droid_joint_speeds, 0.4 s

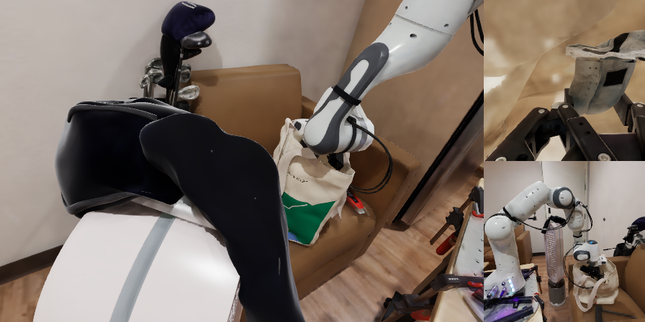R joints 5 52 3 -116 29 180 -49, 576 47 -59, 19 7 -98, -45 89 -2, 46. Camera 269 663 482, 53 -60 -59, -70 -71 9

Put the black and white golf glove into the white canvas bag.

[0.00, 0.01, 0.00, 0.01, 0.00, 0.00, 0.00, 0.94]
